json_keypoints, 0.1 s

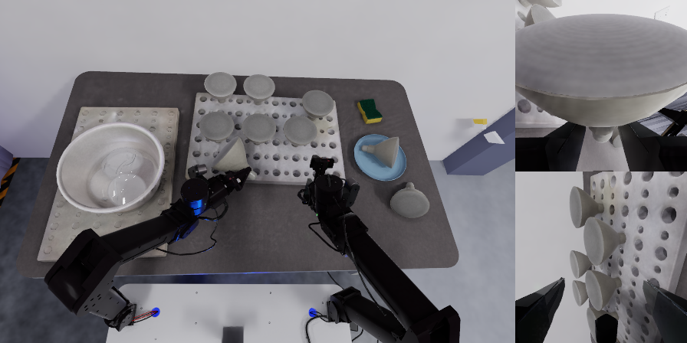R 371 -221 188, 88 2 -47, -47 2 -88, 83. L 363 -26 183, 65 -75 -13, -26 -38 89, 33. Camera 2 -2 925, 44 -7 -90, -2 -100 7
{"right": {"points": [265.1, -222.4, 244.9, 395.1, -221.4, 233.5, 346.5, -219.7, 142.9]}, "left": {"points": [284.8, 63.5, 198.6, 356.4, -36.0, 207.0, 370.2, -16.0, 160.0]}}

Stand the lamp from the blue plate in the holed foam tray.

{"right": {"points": [274.5, -243.1, 248.2, 403.8, -245.1, 228.4, 348.4, -242.8, 140.3]}, "left": {"points": [290.5, 58.0, 192.5, 363.9, -36.8, 181.1, 370.0, -27.9, 164.3]}}
